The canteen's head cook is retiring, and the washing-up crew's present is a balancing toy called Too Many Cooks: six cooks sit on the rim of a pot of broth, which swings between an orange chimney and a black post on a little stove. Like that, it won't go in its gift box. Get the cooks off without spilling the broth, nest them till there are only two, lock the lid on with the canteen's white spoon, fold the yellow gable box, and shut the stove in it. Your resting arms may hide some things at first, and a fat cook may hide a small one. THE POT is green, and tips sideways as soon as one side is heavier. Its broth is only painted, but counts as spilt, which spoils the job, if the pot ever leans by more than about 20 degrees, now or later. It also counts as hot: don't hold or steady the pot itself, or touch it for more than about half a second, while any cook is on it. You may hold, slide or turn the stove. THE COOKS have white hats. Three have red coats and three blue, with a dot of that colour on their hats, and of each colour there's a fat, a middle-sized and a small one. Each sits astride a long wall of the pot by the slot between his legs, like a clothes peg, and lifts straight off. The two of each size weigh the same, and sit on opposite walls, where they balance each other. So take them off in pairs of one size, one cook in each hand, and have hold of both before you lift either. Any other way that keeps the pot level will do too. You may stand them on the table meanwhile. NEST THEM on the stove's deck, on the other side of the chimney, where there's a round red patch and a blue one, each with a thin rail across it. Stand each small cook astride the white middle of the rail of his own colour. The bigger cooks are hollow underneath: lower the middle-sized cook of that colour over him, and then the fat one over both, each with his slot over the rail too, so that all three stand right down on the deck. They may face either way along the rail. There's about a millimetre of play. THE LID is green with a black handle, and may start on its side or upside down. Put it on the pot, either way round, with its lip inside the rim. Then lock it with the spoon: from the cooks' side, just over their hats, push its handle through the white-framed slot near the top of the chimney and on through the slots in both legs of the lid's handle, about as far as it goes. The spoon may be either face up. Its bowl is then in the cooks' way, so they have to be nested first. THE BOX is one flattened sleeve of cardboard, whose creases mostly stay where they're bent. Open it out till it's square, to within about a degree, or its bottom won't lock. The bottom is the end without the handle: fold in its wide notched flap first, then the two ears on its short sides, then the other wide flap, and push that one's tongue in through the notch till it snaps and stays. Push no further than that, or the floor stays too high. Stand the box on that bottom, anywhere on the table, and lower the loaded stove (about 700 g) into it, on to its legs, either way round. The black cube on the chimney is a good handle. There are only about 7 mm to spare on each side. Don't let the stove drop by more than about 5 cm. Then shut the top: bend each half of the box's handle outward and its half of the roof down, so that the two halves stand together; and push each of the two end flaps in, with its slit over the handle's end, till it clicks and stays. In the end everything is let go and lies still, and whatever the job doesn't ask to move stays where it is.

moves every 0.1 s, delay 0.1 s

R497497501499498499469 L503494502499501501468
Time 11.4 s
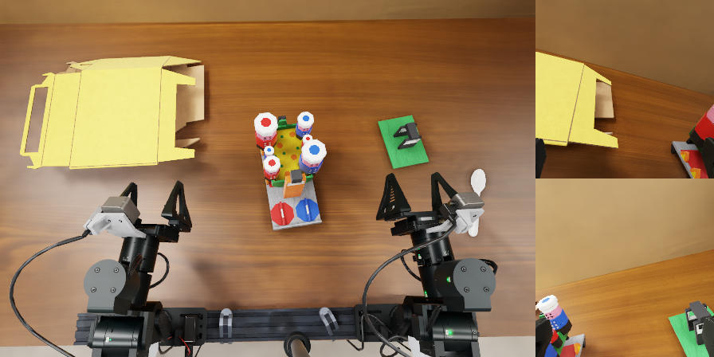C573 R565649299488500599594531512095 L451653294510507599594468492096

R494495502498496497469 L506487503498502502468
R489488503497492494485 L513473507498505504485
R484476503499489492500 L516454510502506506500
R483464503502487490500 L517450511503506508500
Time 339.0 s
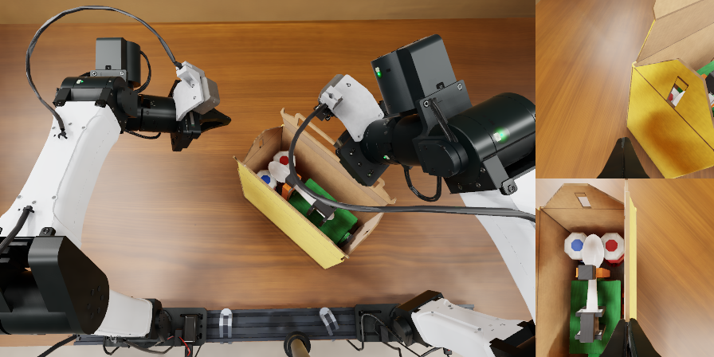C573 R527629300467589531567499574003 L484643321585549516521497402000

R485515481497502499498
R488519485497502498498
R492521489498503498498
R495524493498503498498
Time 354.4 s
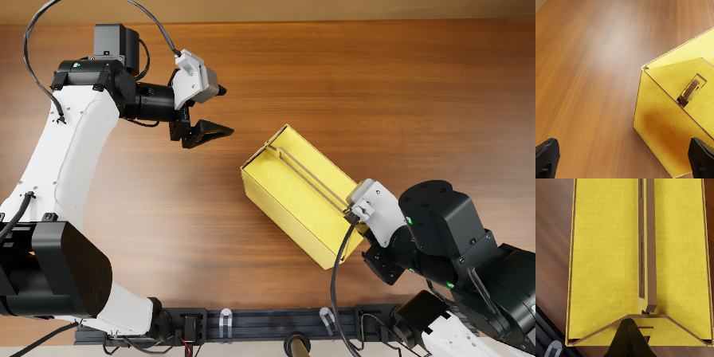C573 R537644274462584538569499572000 L484641324586549515518498402079

R499515501496501497500
R499515501496501497500
R504504495497500499500
R509495490499499501500
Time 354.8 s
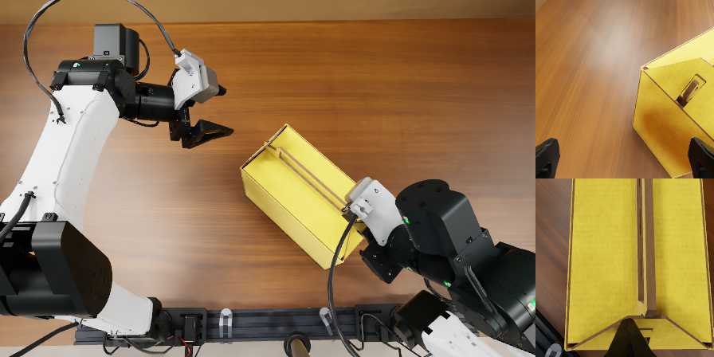C573 R537644274462584538570499572000 L484641324586549515518498402079

R509494490
R510490489500499501540
R511488487500499501540
R512488487500499501540
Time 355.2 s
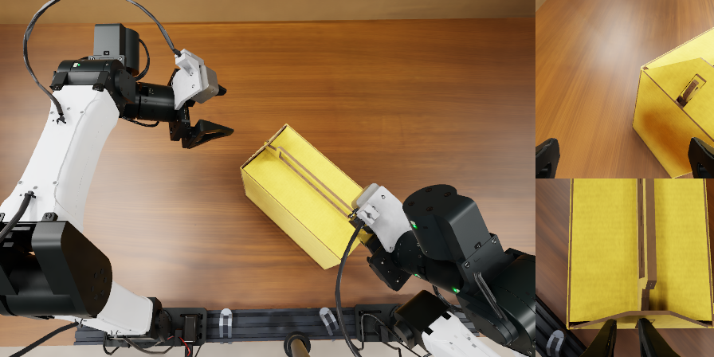C573 R540644270464586536570500571028 L484641324586549515518498402079

R507491492501498501540
R504490495500498501532
R503489495500498501512
R502489496
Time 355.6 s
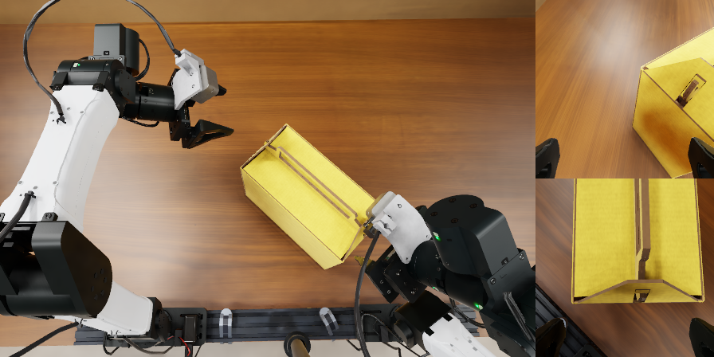C573 R544641267464586537571499571080 L484641324586549515518498402079

R502490496499498500500
R502491496
R502491497498499499500
R501492498
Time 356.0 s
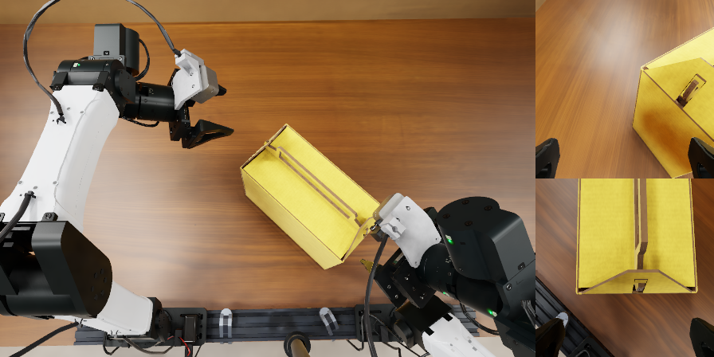C573 R545638266464586537570498571080 L484641324586549515518498402079

R500495499
R500498500
hold
hold
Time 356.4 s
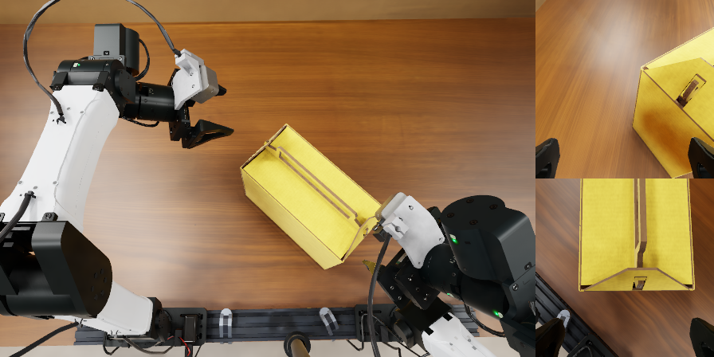C573 R545636266465586537570499571080 L484641324586549515518498402079

hold
hold
hold
hold
hold
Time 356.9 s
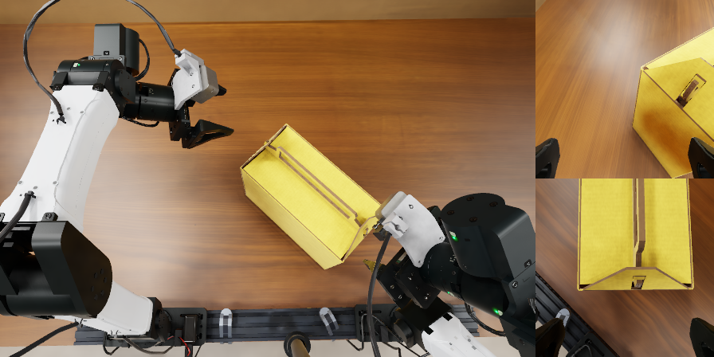C573 R545636266465587536570499571080 L484641324586549515518498402079

hold
hold
hold
hold
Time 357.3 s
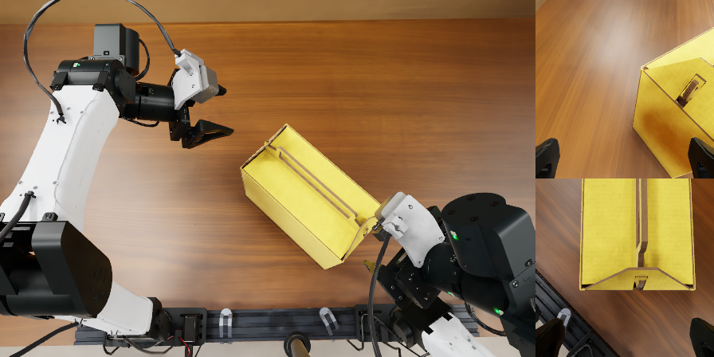C573 R545636265464586536570499572080 L484641324586549515518498402079

hold
hold
hold
hold
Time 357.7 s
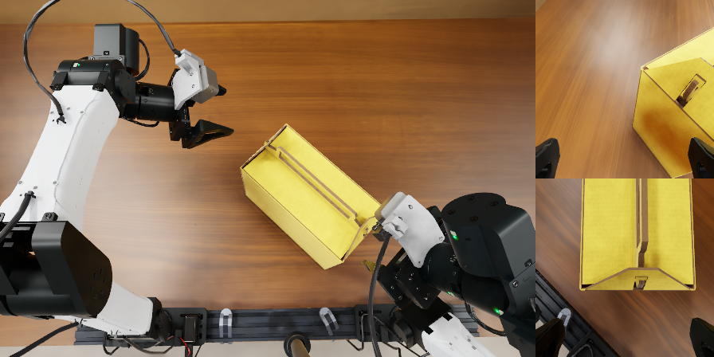C573 R545636265464586536570499572080 L484641324586549515518498402079

done
